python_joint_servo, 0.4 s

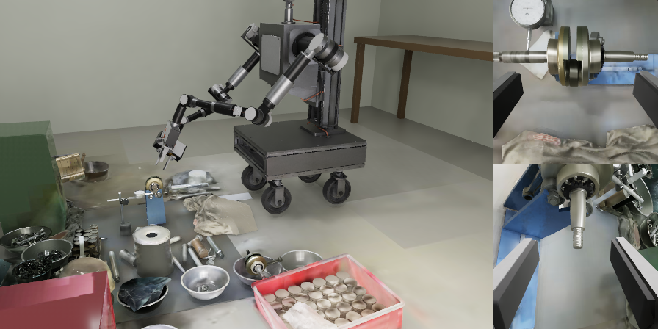R joints 131 -79 -134 -49 72 34 -99, 706 -77 251, 52 61 -60, 79 -6 61, 40. L joints -126 -103 148 -61 -3 76 -54, 718 44 335, 42 -3 -91, -8 -100 0, 61. Torso joints 114. Base. Camera 988 2010 1007, -31 -89 -34, -94 33 0
right.servo_j([2.286, -1.386, -2.342, -0.861, 1.263, 0.596, -1.727])
right.gripper.move(0.040)
left.servo_j([-2.195, -1.802, 2.585, -1.066, -0.059, 1.333, -0.940])
left.gripper.move(0.061)
torso.move(0.114)
base.move(0.000, 0.000, 0.000)

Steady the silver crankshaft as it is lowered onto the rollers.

finish()
